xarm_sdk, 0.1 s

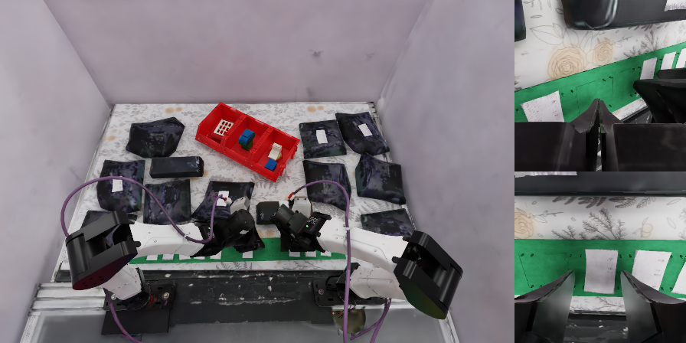R 141 -157 21, 35 2 -94, 0 -100 -3, 48. L 145 -53 31, 34 -56 -75, -1 -81 59, 0. Camera -126 -34 912, 52 -1 -85, -2 -100 0
right.set_servo_cartesian([141.3, -157.3, 21.2, -178.4, -20.7, -0.6])
right.set_gripper_position(449)
left.set_servo_cartesian([144.9, -53.1, 31.4, 141.8, -16.3, 11.9])
left.set_gripper_position(0)

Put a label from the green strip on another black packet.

right.set_servo_cartesian([139.6, -159.3, 16.2, -179.5, -19.3, -0.2])
right.set_gripper_position(452)
left.set_servo_cartesian([143.9, -48.4, 13.7, 144.6, -15.8, 11.5])
